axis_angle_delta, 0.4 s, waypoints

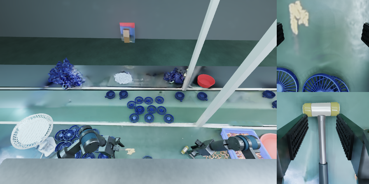R 293 -349 74, 19 16 -97, 63 -78 -1, 37. L 255 113 101, -4 -35 -94, -99 11 0, 92. Base. Camera 52 2 947, 66 1 -75, 0 -100 -1

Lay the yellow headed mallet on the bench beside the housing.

right position: -1.4 -0.9 -0.4; rotation: -0.05 0.99 -0.15 0.2; gripper: 3.8
left position: 0.0 0.0 0.0; gripper: 9.3
base: 0.0 0.0 0.0
